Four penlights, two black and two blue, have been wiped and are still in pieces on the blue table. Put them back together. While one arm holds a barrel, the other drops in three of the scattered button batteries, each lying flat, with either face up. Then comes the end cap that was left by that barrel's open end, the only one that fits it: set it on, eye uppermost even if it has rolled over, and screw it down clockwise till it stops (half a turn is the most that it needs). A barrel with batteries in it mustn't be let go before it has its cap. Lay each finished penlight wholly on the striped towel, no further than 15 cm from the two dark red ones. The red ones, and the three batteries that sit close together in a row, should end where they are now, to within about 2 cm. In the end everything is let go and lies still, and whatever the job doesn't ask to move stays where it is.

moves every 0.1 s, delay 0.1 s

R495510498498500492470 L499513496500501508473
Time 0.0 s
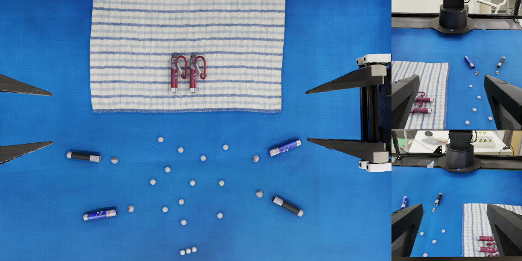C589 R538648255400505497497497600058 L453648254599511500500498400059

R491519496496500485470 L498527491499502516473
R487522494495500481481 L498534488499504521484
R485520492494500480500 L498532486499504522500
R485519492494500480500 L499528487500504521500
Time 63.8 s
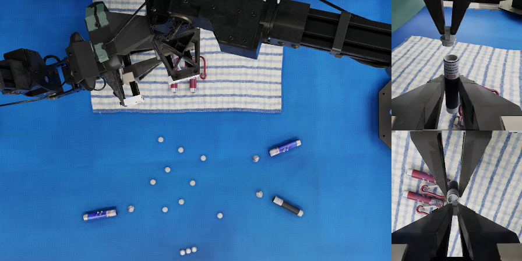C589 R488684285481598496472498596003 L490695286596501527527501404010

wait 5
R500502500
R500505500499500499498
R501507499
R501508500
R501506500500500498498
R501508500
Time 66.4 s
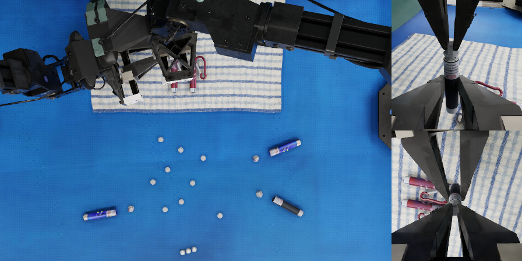C589 R487688286481598498486499599003 L490696287596502528528500404010

R502507498500522500498 L502498496
R503507498500522499498 L502498496
R502506498500522499498 L502498495
R503506497500522499498 L502498496
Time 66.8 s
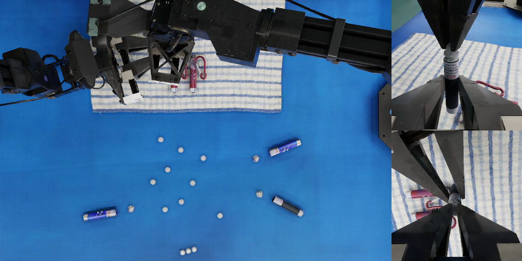C589 R487688286480598504515499599003 L490696287596503528528500404010

R503507497500522499498 L502499496
R503505497500522499498 L502498496
R503505498499522499498 L503497496
R503505498499522499498 L502498496
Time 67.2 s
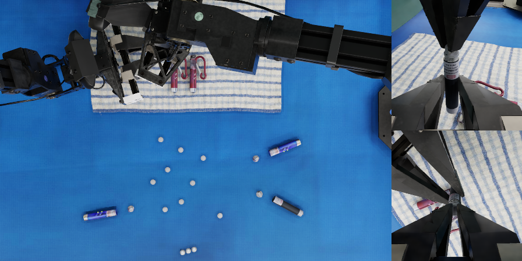C589 R487688286482598510544499590003 L490696287596503528528500404010

R503506498500522498498 L502498497
R503506500500522498498 L501498499
R502507501500522498498 L501498499
R502506501500522499498 L501498500
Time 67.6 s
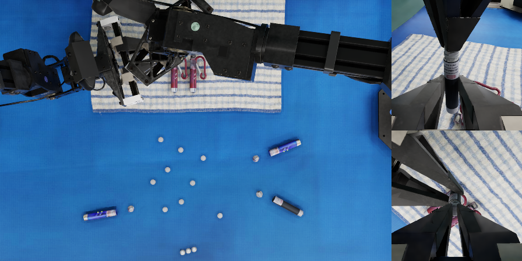C589 R487688286486598514568500573003 L490696286596502527527501404010

R502506502500522499498 L502499500
R503507502500522498498
R502507502500523498498
R502507501500523498498
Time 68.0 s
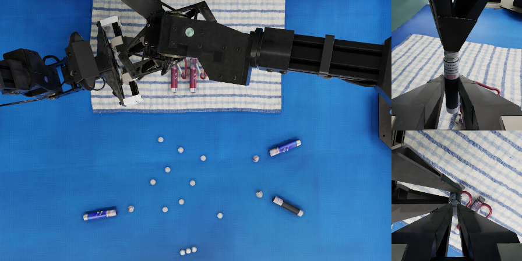C589 R488688286490598516586500551003 L490696286596502527527501404010

R502507501501522498498
R502507501501522498498
R502507501500522498498
R502507501500522498498
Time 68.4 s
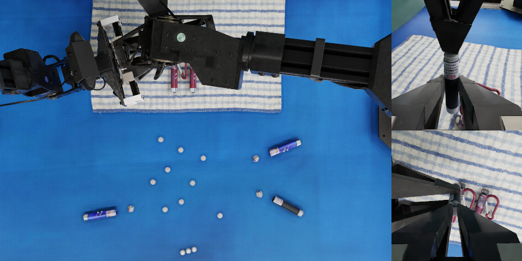C589 R488688286496598519597500523003 L490696286596502527527501404010

R502506501500522499498
R502506501501523499498
R502506501500523498498
R502506501500522498498
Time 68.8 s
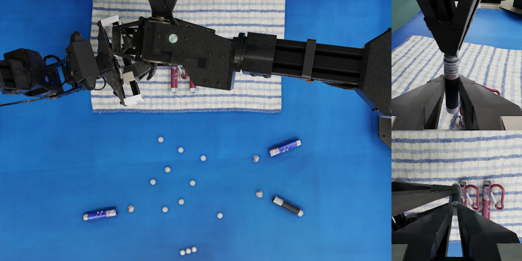C589 R488688286502598519600499493003 L490695286596502527527501404010

R501505500500522499498
R501506500500522499498
R502506501500523499498
R501505501500523499498
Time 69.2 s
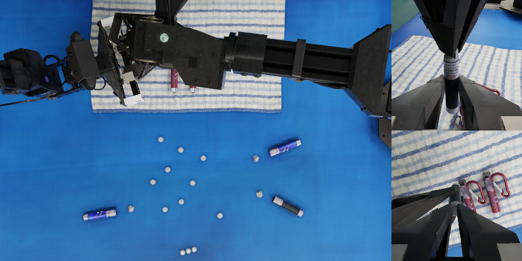C589 R489688286507598518594499465003 L490695286596502527527501404010

R501505501500523499498
R501506501500523499498
R502506502500523499498
R502507501499523499498
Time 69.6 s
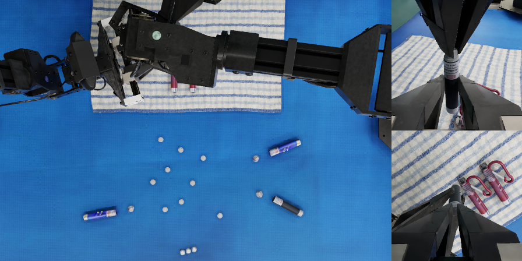C589 R489688286512598515579499439003 L490695286596502527527501404010

R501506501499523499498
R501505502499523499498
R501507501500523499498
R501508500500523499498
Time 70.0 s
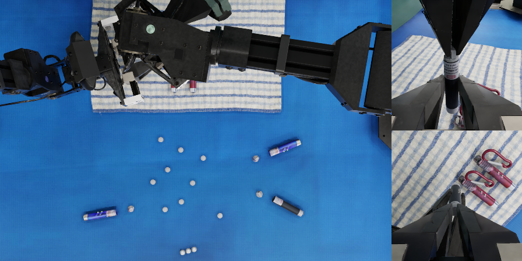C589 R489688286516598511558499419003 L490696286596502527527501404010

R501507501499524499498
R502507501499523499498
R501506501499523499498
R501507500499523499498
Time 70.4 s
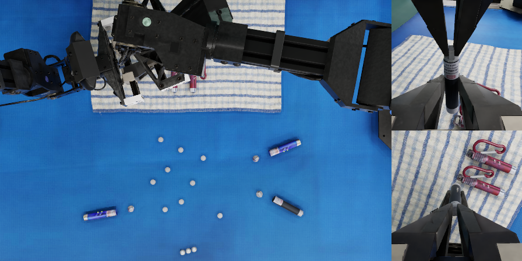C589 R489688286519598506533500405003 L490696286596502527527501404010

R500500500500500500498
R500500500500500500498
R501500501
hold
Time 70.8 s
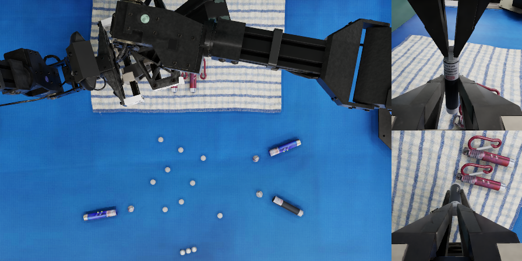C589 R489688285519598504524500403003 L490696286596502527527501404010

hold
hold
R501498500500500500527
R501497501500501500527
R502496502500501500520 L498502500
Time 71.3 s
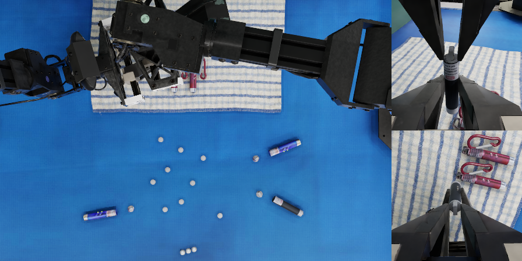C589 R489688285518598504523500403018 L491695286596500527527501404010

R502495501 L497504500
R504487500 L497505499
R505477499 L497504500
R513480486500495499500 L497503500
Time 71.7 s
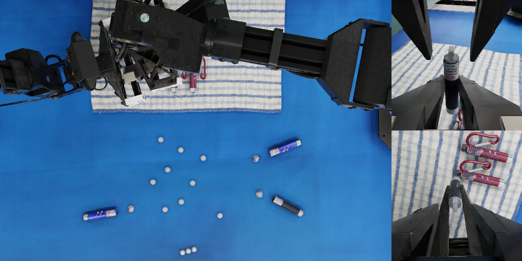C589 R488687285518598503522499402029 L491694286596500527527501404010

R520484474500489500500 L497503500
R525487466501485501500 L498502499
R527490463501484502500 L498501502499500505491
R528493465501485501500 L498500503498499510491
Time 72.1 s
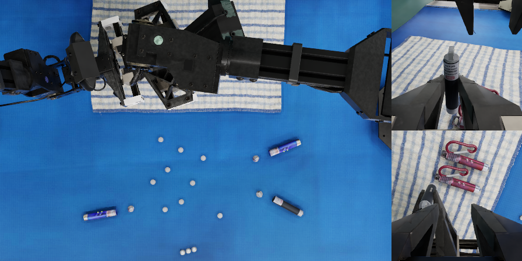C589 R494684276518598505534499406029 L490695286596502527527501404010

R528494467500485501500 L498498504497499513491
R529496467500485500500 L498499504498499514491
R529496467500485500500 L498499506498499515491
R529497467500485500500 L497500506498499515491
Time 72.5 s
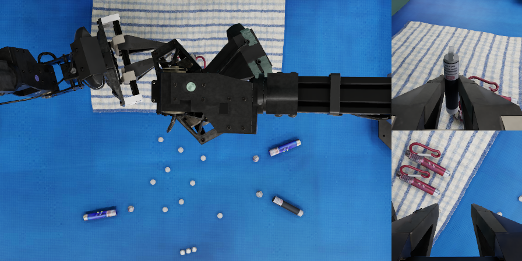C589 R502683264515599507550499413029 L490695286595517526527501404010

R529499466500484500500 L497501507498498515491
R530502467500484500500 L498500507498498514491
R530503467500485500500 L500499507498499514491
R529505467500485500500 L501499507498499514491
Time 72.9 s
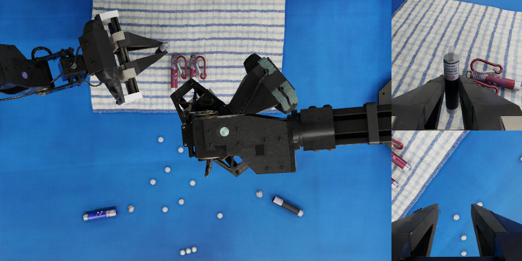C589 R510683252512599509565499424029 L488697287589536526527503404010

R529507468500484499500 L501499508498499513491
R528508469501484499500 L502498507498500513491
R528509468501484499500 L502499508497499513491
R529510468500485500500 L503498507497499513491
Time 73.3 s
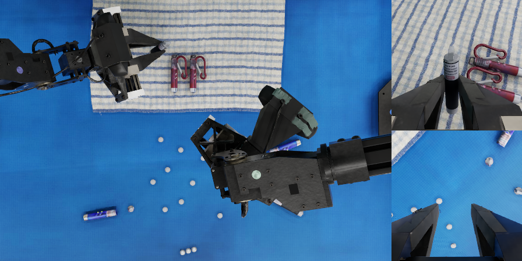C589 R519685239509599510578499437029 L487698287581553525526504404010

R529510469500484499500 L503499507497499513491
R529510470500484499500 L504498507497500513491
R528510470501484499500 L503498507497500513491
R528510470501485499500 L503498507498500513491
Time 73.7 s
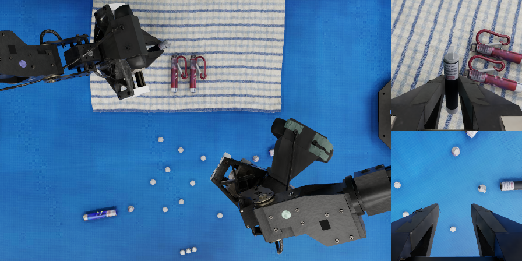C589 R527688227507599511588499452029 L486700288571567521526504403010

R521508482501490499500 L504497507499500508491
R513505494500487499500 L504497507498500510491
R506503504500483499500 L504498506496500514491
R505503506500479499500 L503502506494499518491
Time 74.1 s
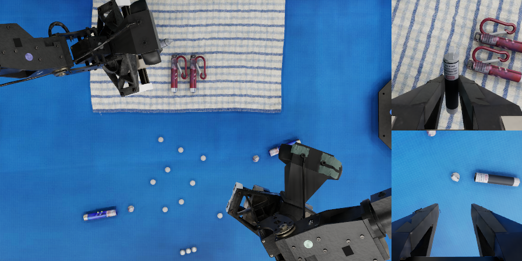C589 R532690220504599510595499468029 L485700288560578519524505403010

R505503507500479499500 L503505507494499520491
R505503506501479499500 L502507506494500521491
R504503507501479499500 L501506507495501521491
R505503507501478499500 L501505507494501521491
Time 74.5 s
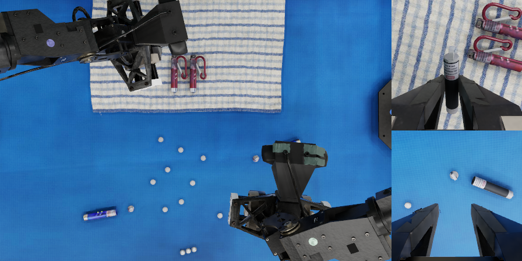C589 R532690220502600509600499494029 L485702289540591512523503403010

R504502507500478499500 L502505507494500521491
R504502506500479499500 L502505506494500521491
R505503506500479498500 L502504506494500521491
R505503508500479498500 L501507506495500518491
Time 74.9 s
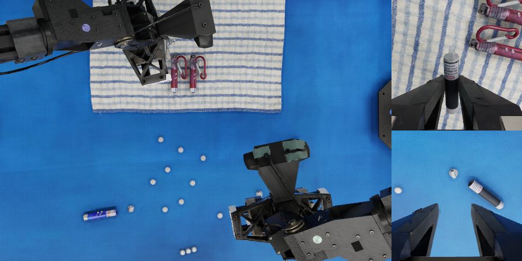C589 R533690219499600508597499523029 L484704289515599504521501402010

R504503507500479499500 L501509507496500515491
R503503508500481499500 L502511507498500508491
R504502507500484499500 L503511506500500503491
R504503508501487498500 L503510506
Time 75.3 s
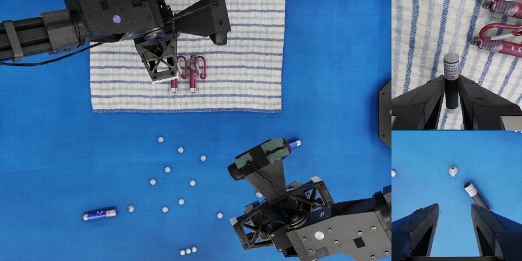C589 R533690219498600506588499547029 L483708289499600499521499402010

R504503508501493498500 L503507505
R504503508501494499500 L502508505
R504503508501492499500 L501509505
R504503508501491498500 L501510504
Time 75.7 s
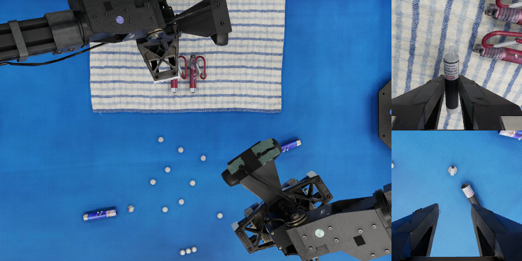C589 R533690219498600505582499557029 L484710290500600499521499402010

R504503507501491498500 L500511504
R503503507501493499500 L500509504
R504503507501489498500 L499506504
R504503507501483498500 L500504504
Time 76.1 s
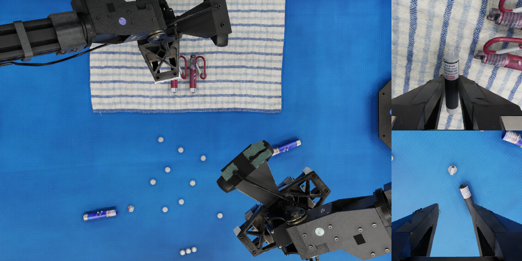C589 R533690219498600504575499567029 L484712290500600499521499402010

R504503507500480498500 L500503504
R504503508500480498500 L499503505
R503502508500480498500 L500502505
R503503508501479498500 L500502503
